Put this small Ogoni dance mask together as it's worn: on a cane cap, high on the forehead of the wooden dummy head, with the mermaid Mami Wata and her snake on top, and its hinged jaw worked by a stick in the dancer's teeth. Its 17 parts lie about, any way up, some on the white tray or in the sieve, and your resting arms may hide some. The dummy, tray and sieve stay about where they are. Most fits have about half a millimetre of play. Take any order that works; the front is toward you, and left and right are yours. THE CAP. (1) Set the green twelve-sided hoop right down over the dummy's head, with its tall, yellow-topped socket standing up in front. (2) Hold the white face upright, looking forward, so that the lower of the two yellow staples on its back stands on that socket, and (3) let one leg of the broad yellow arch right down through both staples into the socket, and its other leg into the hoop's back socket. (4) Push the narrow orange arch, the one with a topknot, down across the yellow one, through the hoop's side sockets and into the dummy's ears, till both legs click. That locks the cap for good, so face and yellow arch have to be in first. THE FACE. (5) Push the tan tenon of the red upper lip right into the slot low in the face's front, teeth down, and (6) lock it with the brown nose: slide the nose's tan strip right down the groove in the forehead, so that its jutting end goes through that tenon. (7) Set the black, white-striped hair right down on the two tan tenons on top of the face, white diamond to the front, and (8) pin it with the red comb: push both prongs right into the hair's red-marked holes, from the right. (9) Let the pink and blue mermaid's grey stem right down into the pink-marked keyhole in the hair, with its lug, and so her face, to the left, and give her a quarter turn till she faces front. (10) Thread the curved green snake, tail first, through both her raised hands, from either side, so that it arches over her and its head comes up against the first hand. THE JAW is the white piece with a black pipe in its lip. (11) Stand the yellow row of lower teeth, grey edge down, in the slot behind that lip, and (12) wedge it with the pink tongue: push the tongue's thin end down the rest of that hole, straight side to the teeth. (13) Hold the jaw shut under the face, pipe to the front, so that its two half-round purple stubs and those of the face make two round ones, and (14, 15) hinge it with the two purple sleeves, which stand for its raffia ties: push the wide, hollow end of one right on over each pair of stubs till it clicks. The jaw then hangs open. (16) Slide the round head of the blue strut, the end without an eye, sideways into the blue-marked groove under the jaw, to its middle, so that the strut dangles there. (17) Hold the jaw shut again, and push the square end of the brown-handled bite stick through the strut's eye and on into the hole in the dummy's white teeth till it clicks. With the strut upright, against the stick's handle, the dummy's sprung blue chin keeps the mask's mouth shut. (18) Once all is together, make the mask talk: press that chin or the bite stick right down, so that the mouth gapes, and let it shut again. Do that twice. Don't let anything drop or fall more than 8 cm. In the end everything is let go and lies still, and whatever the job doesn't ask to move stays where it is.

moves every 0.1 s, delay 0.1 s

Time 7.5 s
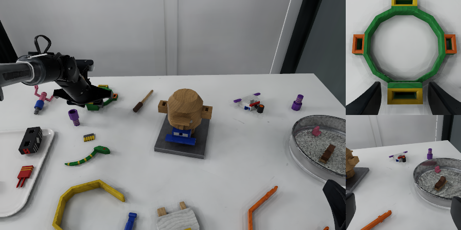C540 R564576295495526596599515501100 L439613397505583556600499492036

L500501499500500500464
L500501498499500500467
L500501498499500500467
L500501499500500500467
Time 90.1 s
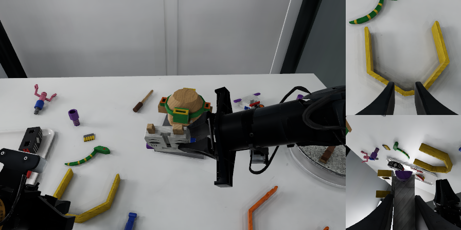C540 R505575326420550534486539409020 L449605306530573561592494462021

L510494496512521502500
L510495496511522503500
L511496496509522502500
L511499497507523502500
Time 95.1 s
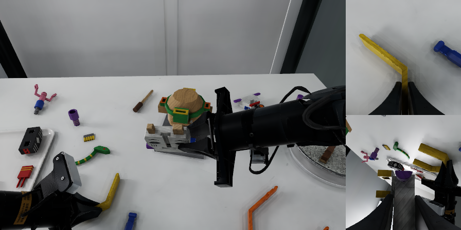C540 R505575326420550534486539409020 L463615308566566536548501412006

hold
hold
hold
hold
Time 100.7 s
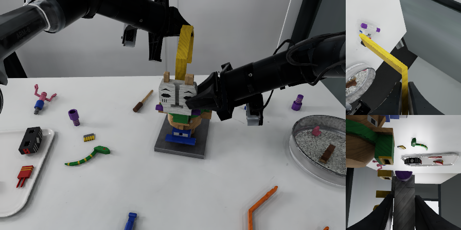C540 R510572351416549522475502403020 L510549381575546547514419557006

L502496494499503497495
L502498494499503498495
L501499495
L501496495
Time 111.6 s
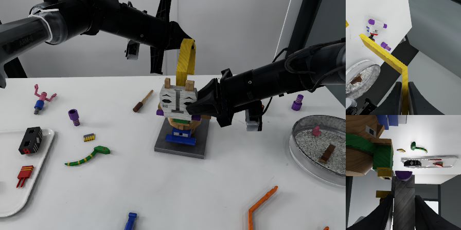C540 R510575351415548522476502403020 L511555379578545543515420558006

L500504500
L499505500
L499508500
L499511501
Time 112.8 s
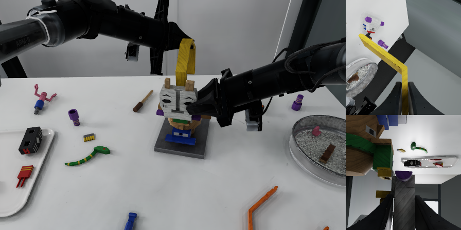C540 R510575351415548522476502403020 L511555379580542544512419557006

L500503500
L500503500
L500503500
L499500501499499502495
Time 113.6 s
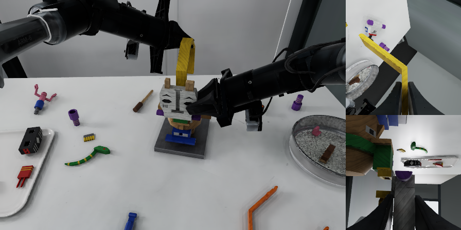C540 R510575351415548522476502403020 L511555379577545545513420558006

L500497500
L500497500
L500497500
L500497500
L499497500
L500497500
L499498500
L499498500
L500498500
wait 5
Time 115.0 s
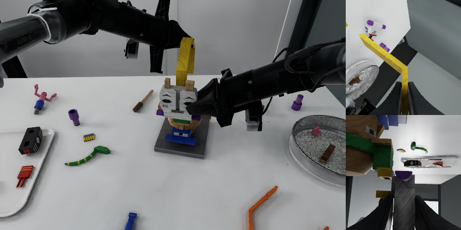C540 R510575351415548522476502403020 L511554379577545545513419558006

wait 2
L499501501
L499502501
L499502501
L500502500
L500502500
L500503500
L499502500
L500502500
L500502500
L500503500
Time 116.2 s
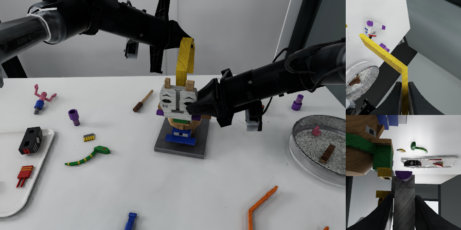C540 R510575351415548522476502403020 L511555379577545545514419557006

L500503500
L500503500
L500504500
L500505500
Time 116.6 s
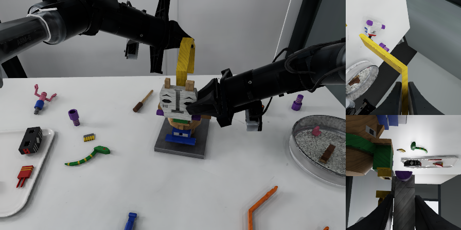C540 R510575351415548522476502403020 L511555379577545545513419557006

L500506500
L500506500
L500507501
L500511501
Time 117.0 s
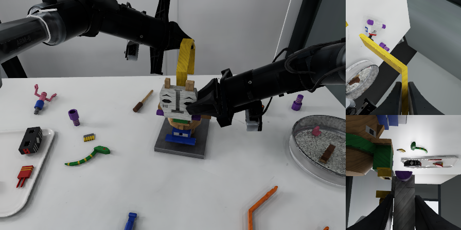C540 R510575351415548522475502403020 L511555379578544545513419558006

L500512502
L500515502
L500518502
L500519503
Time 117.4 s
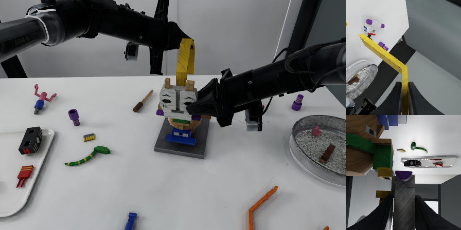C540 R510575351415548522475502403020 L511555379578543545512419557006

L500522503
L500500500500500500495
hold
L500502500
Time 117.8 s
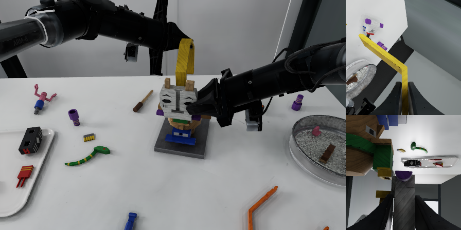C540 R510575351415548522475502403020 L510555379578542546510419557006

L500503500
L501499501500500502495
L502496502500501504495
L502496501500501503495
hold
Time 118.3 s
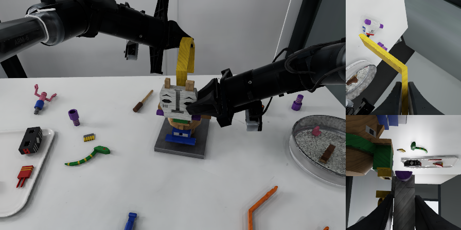C540 R510575351415548522475502403020 L511554379578543546512419557006

L501502499
L501502499
L501502499
L501502499
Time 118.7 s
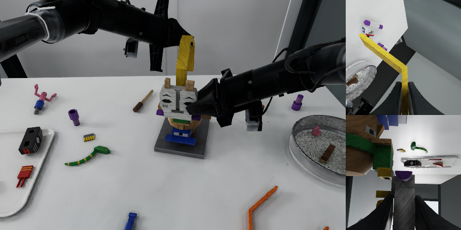C540 R510575351415548522475502403020 L511554379578544545513419557006

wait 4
L500501500
L499503500
L499503500
L499503500
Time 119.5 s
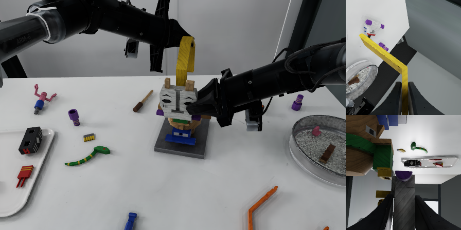C540 R510575351415548522475502403020 L511554379578544545513419557006

L499503500
L500502500
hold
hold
L500502501
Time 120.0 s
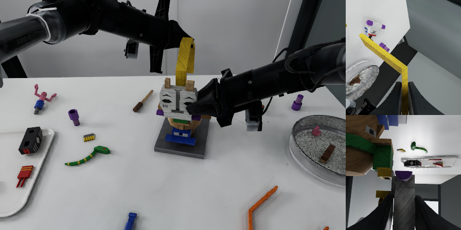C540 R510575351415548522475502403020 L511555379578545545514419557006

hold
hold
L499501501
L499502501
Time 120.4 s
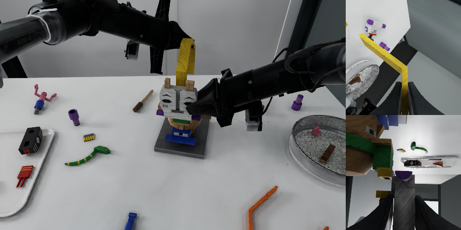C540 R510575351415548522475502403020 L511555379578545544513419558006

L499503502
L499503502
L499504502
L499507502
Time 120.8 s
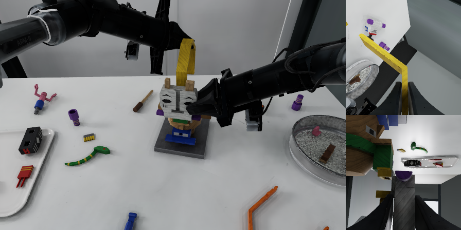C540 R510575351415548522475502403020 L511555379578544544513419557006

L499510502
L499512502
L500514502
L500517502
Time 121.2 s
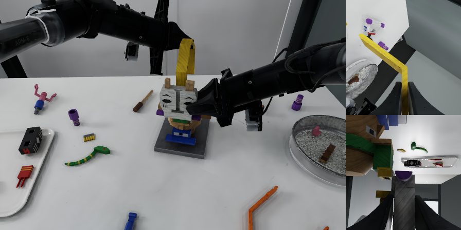C540 R510575351415548522475502403020 L511555379578543545512419557006

L500500500500500500495
hold
hold
hold
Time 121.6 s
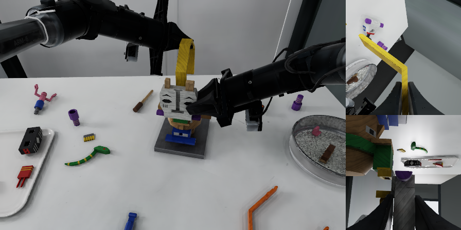C540 R510575351415548522475502403020 L510555379579542545511419557006

L501498501500500502495
L501495502500500503495
L501495501
L500495501
L500496500
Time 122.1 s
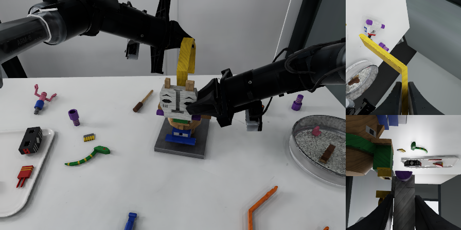C540 R510575351415548522475502403020 L511554379577544545513419557006

L500498500
L500498499
L500498499
L500498499
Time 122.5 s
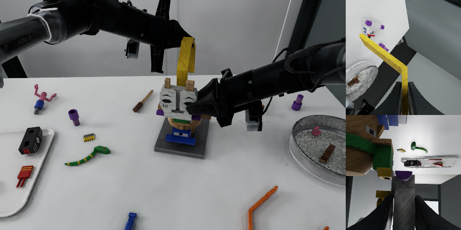C540 R510575351415548522475502403020 L511554379577544545513419557006

L500498499
hold
hold
hold
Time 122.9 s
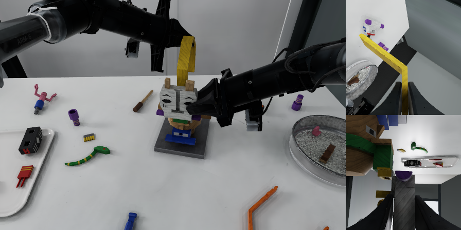C540 R510575351415548522475502403020 L511554379578544545513419557006

hold
L499502500
L498503501
L498504501
L498503501
L498503501
L498503501
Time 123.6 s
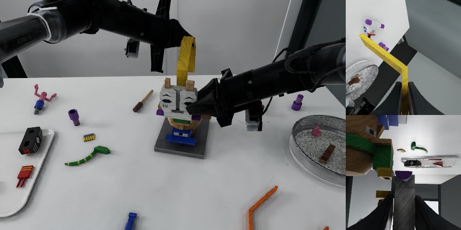C540 R510575351415548522475502403020 L511554379578544545514419557006

L498503501
L498503501
L498503501
L499502501
hold
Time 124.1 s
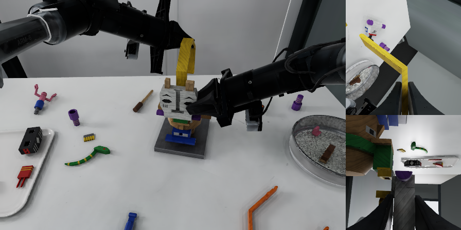C540 R510575351415548522475502403020 L511555379578545544514419557006

hold
L499501501
L499502501
L499503501
L500504501
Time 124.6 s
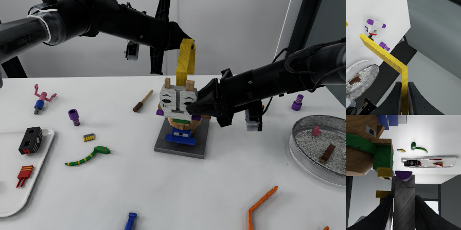C540 R510575351415548522475502403020 L511555379578544544513419558006

L500507501
L500509502
L500511502
L501514502
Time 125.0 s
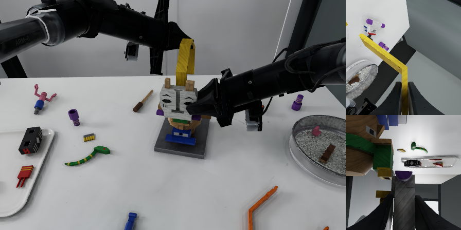C540 R510575351415548522475502403020 L511555379578543545512419557006

L501517502
L501518501
L500500500500500500495
hold
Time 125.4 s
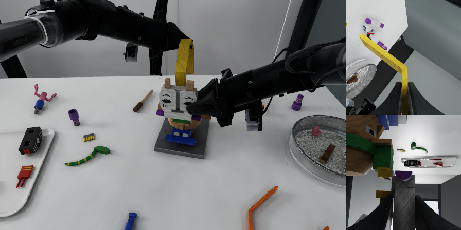C540 R510575351415548522475502403020 L510555379579542545510419557006

L501502500
L501502499
L503498500500501502495
L504494500500501505495
L504494500500501504495
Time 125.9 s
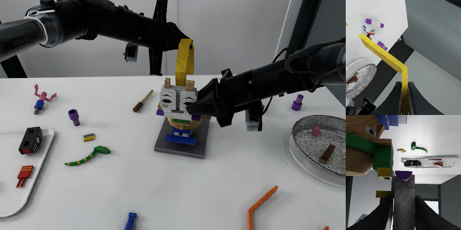C540 R510575351415548522475502403020 L511555379578543545512419558006

L502495500
L502498498
L503501497
L503501497
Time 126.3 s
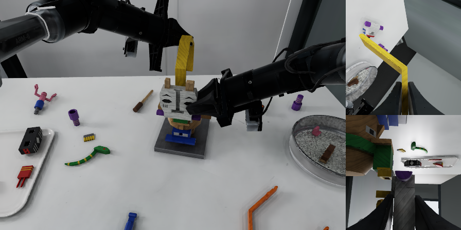C540 R510575351415548522475502403020 L510554380577544546513419557006

L503501497
L503500497
L502499498
hold
